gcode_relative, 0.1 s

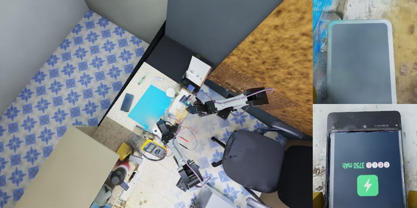R 265 -163 23, 51 -8 -86, -15 -99 1, 71. L 331 47 25, 12 -55 -82, -97 -25 3, 93. Camera 389 137 1120, 9 -14 -99, -84 -54 0

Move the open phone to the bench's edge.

T1 G91 G1 X-0.6 Y-0.3 Z-2.8 A0.2 B-0.1 C0.0 S56.1
T2 G91 G1 X0.3 Y-1.1 Z-1.6 A-0.1 B-0.1 C0.1 S93.0
